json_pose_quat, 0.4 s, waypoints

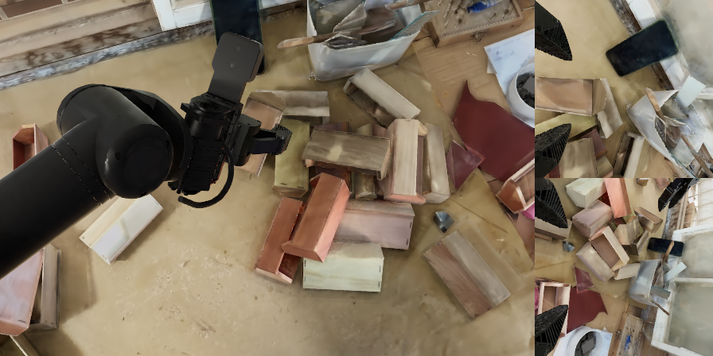R 266 -436 200, 73 34 -59, 41 -91 -1, 95. L 539 -84 142, 46 -38 -80, -66 -75 -2, 81. Camera 153 17 944, 33 -11 -94, -31 -95 0
{"right": {"position": [0.266, -0.436, 0.200], "rotation": [0.100, -0.873, -0.184, -0.441], "gripper": 0.095}, "left": {"position": [0.539, -0.084, 0.142], "rotation": [0.100, 0.887, -0.338, 0.298], "gripper": 0.081}}

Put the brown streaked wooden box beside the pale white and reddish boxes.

{"left": {"position": [0.553, -0.108, 0.121], "rotation": [0.073, 0.885, -0.338, 0.310], "gripper": 0.088}}
